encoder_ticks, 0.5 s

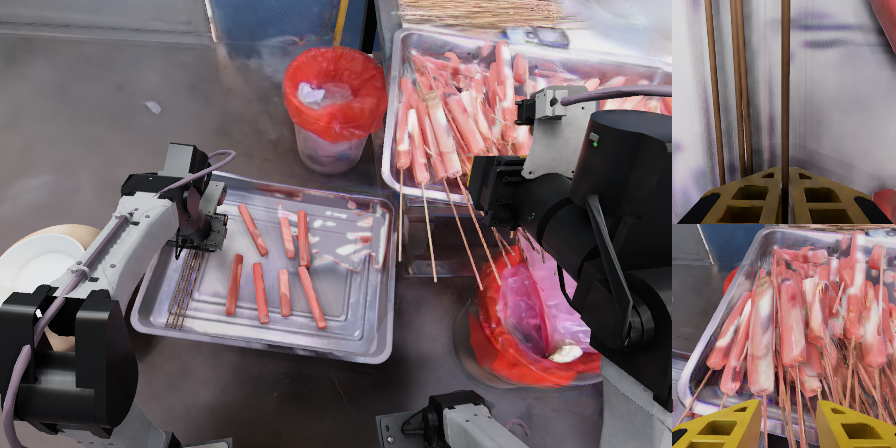R joints 0 65 109 -76 3 2, 247 -238 636, 86 -5 -52, -6 -100 0, 27. L joints -12 104 78 -52 2 3, 376 150 277, 22 -6 -97, -25 -97 1, 1. Camera -3 4 996, 47 -12 -87, -14 -99 6
2050,2784,3290,1188,2086,2072,27,1917,3229,2940,1459,2066,2082,1

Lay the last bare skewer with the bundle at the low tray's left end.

2050,2784,3290,1188,2086,2072,28,1920,3221,2937,1461,2062,2079,0
